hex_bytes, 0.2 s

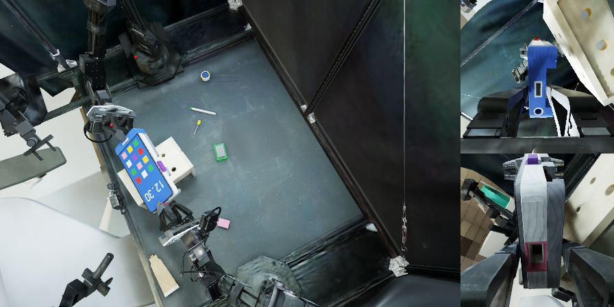R -182 841 119, -55 1 83, 47 83 30, 34. L -306 836 311, 53 1 -85, 48 82 31, 23. Camera 1037, 0 95 30, 100 0 0

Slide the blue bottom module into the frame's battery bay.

8477E48147FD7F961EFFF7D07DD7E87F88079D5FF9
